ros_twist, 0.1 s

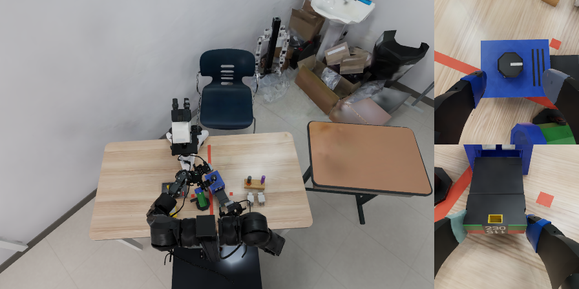R 229 -73 29, 82 36 -45, 40 -92 0, 54. L 350 -1 124, 27 -64 -72, -92 -39 1, 56. Camera -182 -38 1380, 51 0 -86, -4 -100 -2

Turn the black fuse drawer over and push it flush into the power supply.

right_twist: {linear: {x: 0.000, y: 0.000, z: 0.000}, angular: {x: 0.00, y: 0.00, z: 0.00}}
right_gripper: {position: 0.013}
left_twist: {linear: {x: -0.004, y: -0.003, z: -0.002}, angular: {x: 0.00, y: 0.00, z: 0.00}}
left_gripper: {position: 0.056}
